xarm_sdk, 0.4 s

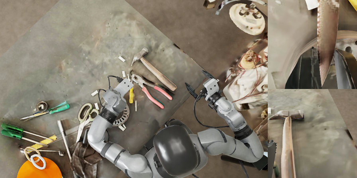R 237 -212 182, 92 26 -30, 26 -96 -3, 80. L 301 104 57, 7 -16 -98, -91 -41 0, 14. Camera 104 112 1385, 15 -6 -99, -38 -92 0
right.set_servo_cartesian([237.0, -212.3, 182.1, -174.7, -72.7, 10.3])
right.set_gripper_position(850)
left.set_servo_cartesian([300.9, 104.0, 56.9, -179.9, -10.0, -65.6])
left.set_gripper_position(144)

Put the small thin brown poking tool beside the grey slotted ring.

right.set_servo_cartesian([237.0, -212.3, 182.2, -174.8, -72.7, 10.3])
left.set_servo_cartesian([284.5, 98.3, 64.4, -180.8, -11.4, -70.7])
left.set_gripper_position(0)
